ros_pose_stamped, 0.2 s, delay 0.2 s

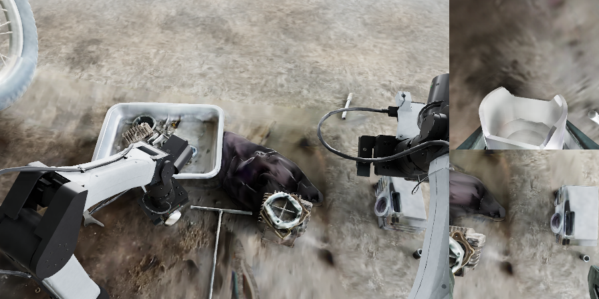R 272 -299 304, 44 0 -90, -1 -100 -1, 98. L 254 141 36, 2 -1 -100, 72 -69 1, 51. Camera -100 -39 830, 58 6 -81, 11 -99 0
right_pose: {position: {x: 0.2721, y: -0.2989, z: 0.3043}, orientation: {x: -0.974, y: 0.007, z: -0.227, w: 0.003}}
right_gripper: {position: 0.0982}
left_pose: {position: {x: 0.2538, y: 0.1410, z: 0.0361}, orientation: {x: 0.921, y: 0.391, z: 0.006, w: 0.006}}
left_gripper: {position: 0.0510}

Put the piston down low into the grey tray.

right_pose: {position: {x: 0.2723, y: -0.2987, z: 0.3046}, orientation: {x: -0.974, y: 0.007, z: -0.228, w: 0.003}}
left_pose: {position: {x: 0.2779, y: 0.1515, z: 0.0942}, orientation: {x: 0.933, y: 0.358, z: 0.022, w: 0.026}}
left_gripper: {position: 0.0447}
